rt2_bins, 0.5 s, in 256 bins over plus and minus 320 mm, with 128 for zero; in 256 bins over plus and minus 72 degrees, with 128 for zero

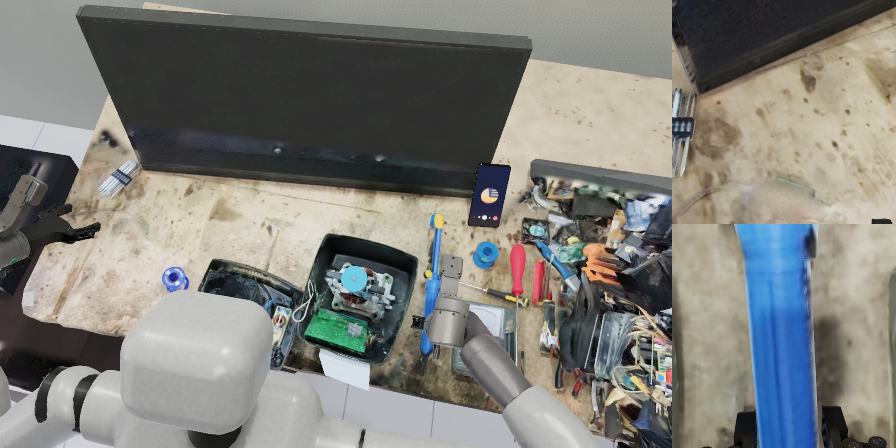R 334 -297 28, 30 4 -95, 1 -100 -3, 33. L 363 436 189, 76 -31 -56, -37 -93 2, 72. Camera -110 -185 1237, 47 10 -88, 20 -98 0

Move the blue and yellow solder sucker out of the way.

0 128 127 128 128 128 128 86 128 128 128 128 128 128 0
